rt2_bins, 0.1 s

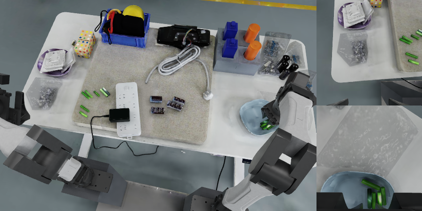R 356 -368 37, 22 -25 -94, -78 -63 -1, 23. L 115 467 173, 56 -1 -83, 1 -100 1, 73. Camera -59 -45 873, 41 10 -91, 23 -97 0

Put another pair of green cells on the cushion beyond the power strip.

0 128 128 126 128 129 128 179 128 128 128 128 128 128 2
